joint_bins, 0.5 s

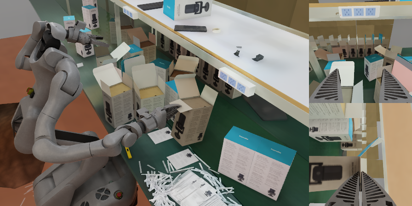R joints -98 -22 49 -128 -37 33 12, 459 -389 296, 97 25 -2, 2 0 100, 3. L joints 88 33 -106 -166 -157 69 54, 334 320 408, 93 -1 -37, -2 -100 -3, 119. Base. Camera -162 -1315 1078, 38 73 -56, 89 -46 0

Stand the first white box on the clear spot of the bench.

92 167 148 107 125 150 109 0 128 128 128 128 128 128 128 253 128 128 128
